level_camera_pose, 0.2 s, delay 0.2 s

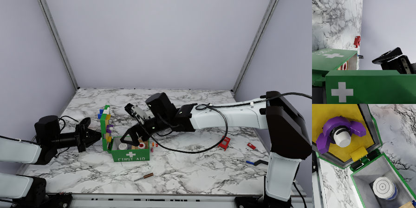R -96 482 381, -83 56 8, 35 41 84, 95. L -220 511 397, 94 15 30, 13 -99 7, 5. Camera 643, 1 65 76, 100 -1 0
R476620345417556508535541584095 L445628349594515530513401507005

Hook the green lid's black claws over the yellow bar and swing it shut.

L445625350595512530513401500000
